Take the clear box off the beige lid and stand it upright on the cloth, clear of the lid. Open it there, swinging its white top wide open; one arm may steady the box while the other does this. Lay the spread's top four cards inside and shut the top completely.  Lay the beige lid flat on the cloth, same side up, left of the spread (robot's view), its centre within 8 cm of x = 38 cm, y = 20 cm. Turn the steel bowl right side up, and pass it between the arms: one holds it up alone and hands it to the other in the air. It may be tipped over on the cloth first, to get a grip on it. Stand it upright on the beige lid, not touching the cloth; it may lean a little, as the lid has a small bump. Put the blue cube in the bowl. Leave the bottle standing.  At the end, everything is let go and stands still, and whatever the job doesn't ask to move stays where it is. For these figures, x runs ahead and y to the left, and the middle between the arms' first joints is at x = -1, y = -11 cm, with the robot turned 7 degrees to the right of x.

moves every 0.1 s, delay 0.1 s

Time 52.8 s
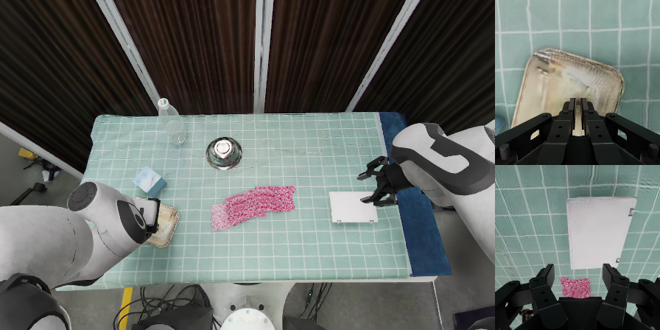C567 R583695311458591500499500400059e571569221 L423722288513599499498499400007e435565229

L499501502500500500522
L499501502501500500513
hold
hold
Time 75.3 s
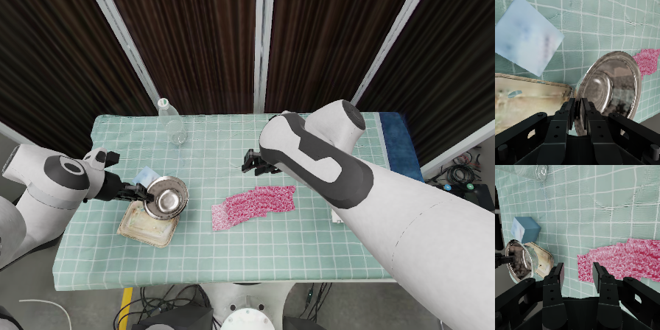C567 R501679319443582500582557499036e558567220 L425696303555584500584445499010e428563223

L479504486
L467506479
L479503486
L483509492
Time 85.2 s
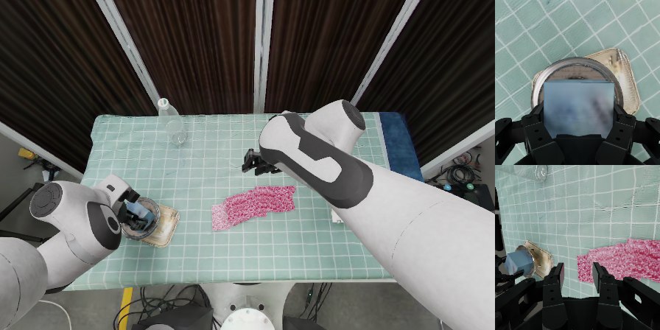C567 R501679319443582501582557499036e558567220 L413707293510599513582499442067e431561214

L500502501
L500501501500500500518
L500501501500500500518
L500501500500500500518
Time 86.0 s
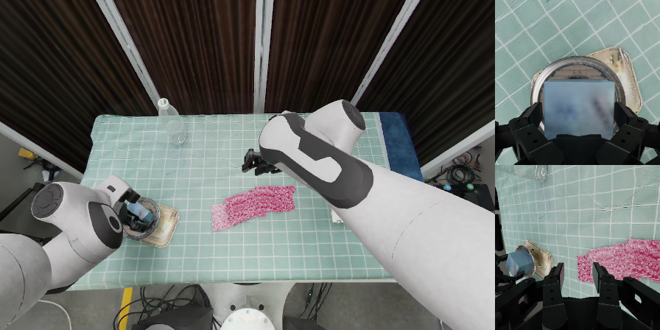C567 R501679319443582501582557499036e558567220 L413708294510599513581499442085e431561213

L500480501
L500460501
L500445499
L499449495
L501475497
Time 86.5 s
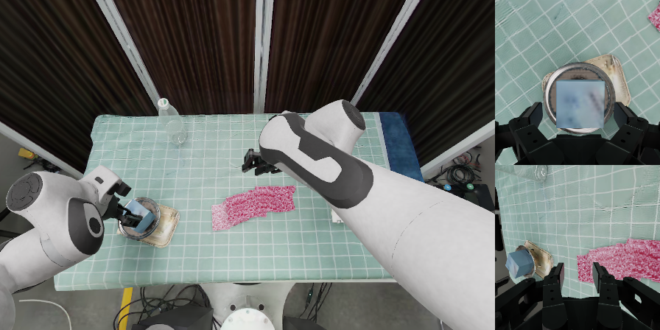C567 R501679319443582501582557499036e558567220 L413695294510598514581500442085e431560199

L500493499
L499504499
hold
hold
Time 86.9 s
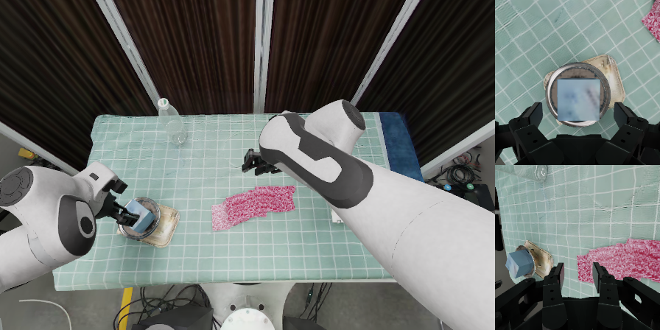C567 R501679319443582501582557499036e558567220 L413689294510599513581499442085e432560193

hold
hold
hold
hold
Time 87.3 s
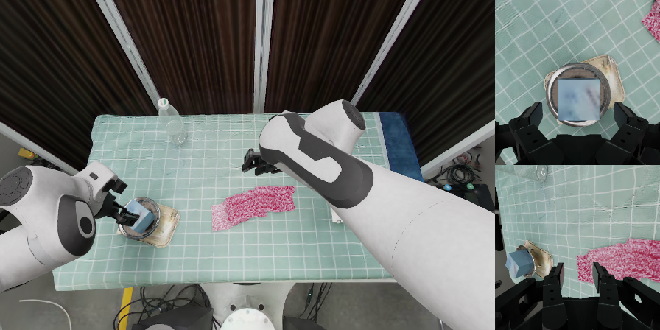C567 R501679319443582501582557499036e558567220 L413688294510599513581499442085e432560192

hold
hold
hold
hold
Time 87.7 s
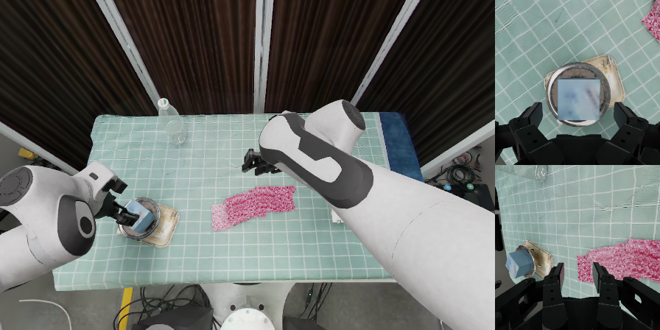C567 R501679319443582501582557499036e558567220 L413688294510599513581499442085e432560192

hold
hold
hold
hold
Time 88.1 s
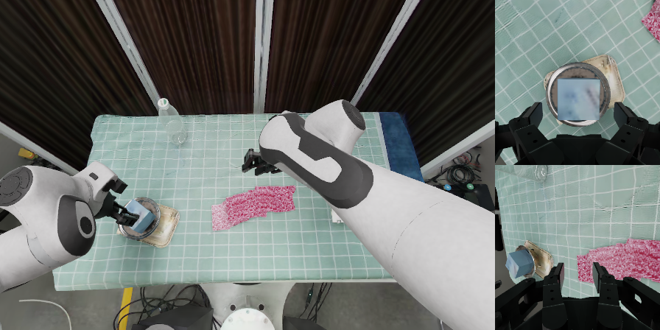C567 R501679319443582501582557499036e558567220 L413688294510599513581499442085e432560192

hold
hold
hold
hold
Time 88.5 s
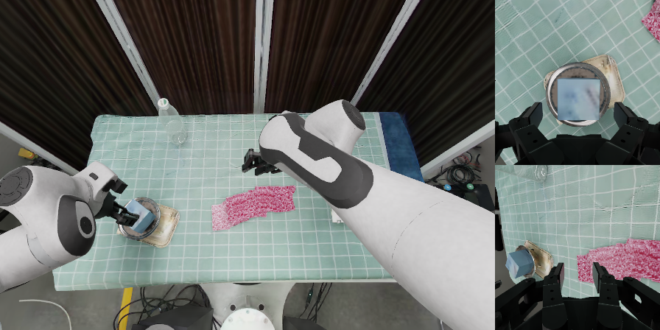C567 R501679319443582501582557499036e558567220 L413688294510599513581499442085e432560192

done
